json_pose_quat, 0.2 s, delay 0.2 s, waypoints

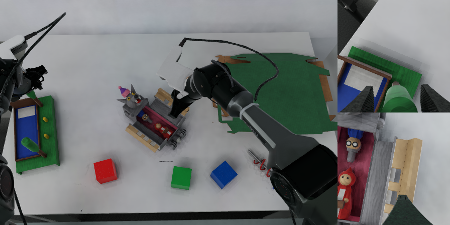R 385 -13 115, 26 34 -90, 88 -48 7, 0. L 407 398 133, 32 25 -91, 61 -79 0, 42. Camera 4 -3 850, 42 1 -91, 0 -100 -1
{"right": {"position": [0.385, -0.013, 0.115], "rotation": [0.080, -0.835, -0.505, -0.203], "gripper": 0.000}, "left": {"position": [0.407, 0.398, 0.133], "rotation": [0.067, -0.925, -0.317, -0.197], "gripper": 0.042}}

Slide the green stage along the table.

{"right": {"position": [0.386, -0.012, 0.114], "rotation": [0.080, -0.835, -0.506, -0.203]}, "left": {"position": [0.408, 0.398, 0.133], "rotation": [0.063, -0.926, -0.318, -0.196], "gripper": 0.021}}
